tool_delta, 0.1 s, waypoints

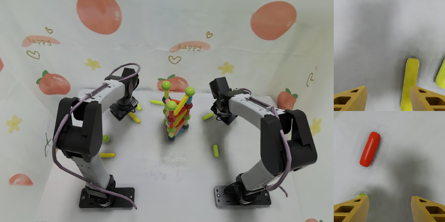R 240 768 455, 24 90 35, 67 10 -73, 43. L -199 765 464, -21 96 16, 66 2 75, 42. Camera 829, -1 85 52, 100 1 0

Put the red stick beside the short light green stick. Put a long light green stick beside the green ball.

R529473507494499522501 L513548497494504520501
